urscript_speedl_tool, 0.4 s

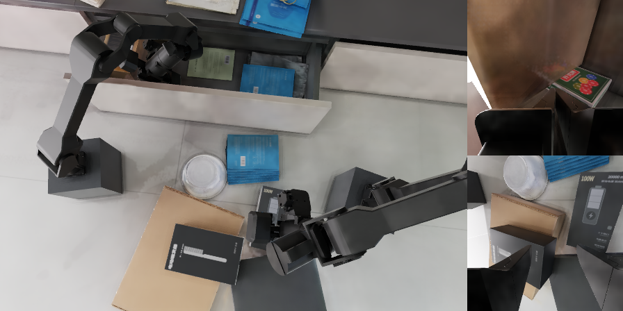R 92 719 2, -42 90 11, 90 43 -7, 49. L -278 834 424, -71 68 -18, 70 71 -6, 0. Camera 970, 1 97 23, 100 -1 0

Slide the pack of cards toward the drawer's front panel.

speedl(in_tool([0.000, 0.000, 0.000, 0.00, 0.00, 0.00]), a=5) # right
rq_move(105) # right
speedl(in_tool([0.001, 0.013, 0.022, 0.00, 0.00, 0.00]), a=5) # left
rq_move(255) # left
